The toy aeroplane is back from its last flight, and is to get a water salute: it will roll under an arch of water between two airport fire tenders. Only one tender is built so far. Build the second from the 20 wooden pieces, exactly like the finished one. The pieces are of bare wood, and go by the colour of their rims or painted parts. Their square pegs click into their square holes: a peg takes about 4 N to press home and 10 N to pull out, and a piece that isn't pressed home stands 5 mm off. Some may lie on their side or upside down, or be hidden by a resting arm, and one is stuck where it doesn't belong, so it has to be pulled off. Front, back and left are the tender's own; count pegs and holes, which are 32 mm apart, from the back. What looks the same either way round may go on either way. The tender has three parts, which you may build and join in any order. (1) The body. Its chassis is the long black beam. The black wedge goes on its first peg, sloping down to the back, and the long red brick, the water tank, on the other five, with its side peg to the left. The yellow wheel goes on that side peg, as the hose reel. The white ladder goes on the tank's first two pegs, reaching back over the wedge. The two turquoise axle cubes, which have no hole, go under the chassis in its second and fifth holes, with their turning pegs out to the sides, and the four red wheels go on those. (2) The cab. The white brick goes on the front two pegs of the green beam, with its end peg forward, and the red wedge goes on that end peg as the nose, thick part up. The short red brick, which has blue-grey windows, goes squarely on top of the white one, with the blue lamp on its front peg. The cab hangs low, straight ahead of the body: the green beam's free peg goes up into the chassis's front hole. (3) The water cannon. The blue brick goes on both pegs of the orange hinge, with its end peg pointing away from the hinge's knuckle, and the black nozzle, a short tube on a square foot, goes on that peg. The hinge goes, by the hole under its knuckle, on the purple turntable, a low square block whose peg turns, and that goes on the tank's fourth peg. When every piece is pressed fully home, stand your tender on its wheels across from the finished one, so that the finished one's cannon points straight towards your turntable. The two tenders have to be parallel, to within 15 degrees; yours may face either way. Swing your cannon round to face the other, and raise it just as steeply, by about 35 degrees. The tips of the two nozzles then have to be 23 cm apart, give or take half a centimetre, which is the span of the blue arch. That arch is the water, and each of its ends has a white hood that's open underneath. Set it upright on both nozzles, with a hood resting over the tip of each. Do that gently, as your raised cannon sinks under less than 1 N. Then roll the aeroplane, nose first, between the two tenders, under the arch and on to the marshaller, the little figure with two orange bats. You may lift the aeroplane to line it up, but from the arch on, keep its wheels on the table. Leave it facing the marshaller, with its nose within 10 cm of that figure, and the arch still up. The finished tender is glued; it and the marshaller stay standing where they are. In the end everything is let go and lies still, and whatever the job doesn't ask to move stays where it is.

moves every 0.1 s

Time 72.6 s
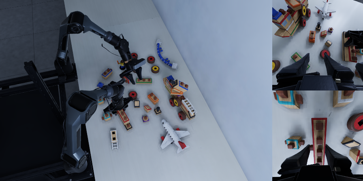C556 R480773400501600500587499550047 L507757441538578450426494433047

R500501500500500500511 L498489515500495500500
L498496507
R499496500 L498500502
R499490499
R500481499
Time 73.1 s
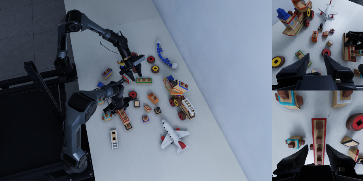C556 R480771400501600501587498550057 L506754445541577452429494430047

R500473500
R513468506504509500500
R525466511508518500500
R539467517513530503500
R547469521517539505500
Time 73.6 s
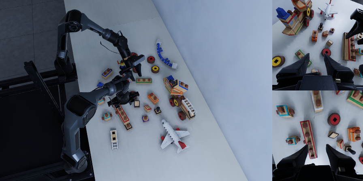C556 R490758404503599511595494531057 L506754445541578452429494430047

R547494524517533507500
R544521526514525509500
R530536522509512507500
R519536518505505503500
R509524513503501500492
